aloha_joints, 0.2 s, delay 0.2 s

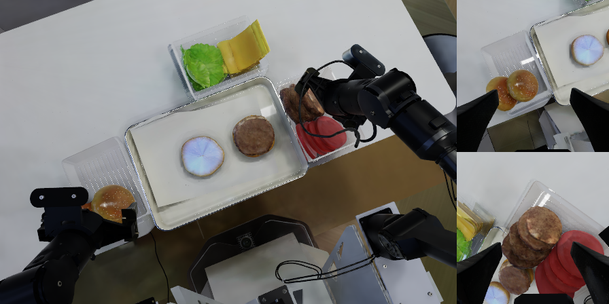R joints 10 81 -56 0 48 62, 312 -227 101, 35 5 -93, -73 -61 -31, 99. L joints -1 60 -54 -12 64 19, 236 239 167, 39 -13 -91, -31 -95 0, 99. Camera 162 27 756, 17 -6 -98, -34 -94 0
[-0.019, 1.055, -0.934, -0.207, 1.115, 0.325, 0.99, 0.177, 1.408, -0.975, 0.007, 0.839, 1.087, 1.00]

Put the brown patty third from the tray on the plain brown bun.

[-0.019, 1.055, -0.935, -0.207, 1.115, 0.325, 1.00, 0.032, 1.414, -0.953, 0.168, 0.803, 0.982, 1.00]
